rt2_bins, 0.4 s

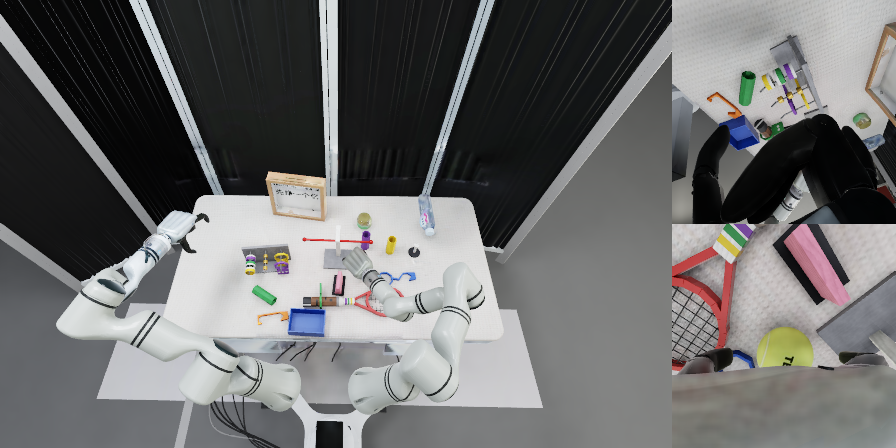R 432 -97 75, 8 -5 -100, 69 72 2, 94, tips -22 72 131, -31 155 135, -29 87 77, -41 86 60, -60 81 54. L 431 417 285, 8 -51 -86, 93 -26 24, 95, tips 24 71 132, 41 154 140, 36 84 80, 49 85 63, 64 81 53. Camera -173 -37 1255, 56 2 -83, 3 -100 -1

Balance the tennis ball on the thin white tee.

0 136 122 114 128 128 128 29 128 128 128 128 128 128 128 128 128 128 128 128 128 128 128 128 128 128 128 128 128 24 128 128 128 128 128 128 128 128 128 128 128 128 128 128 128
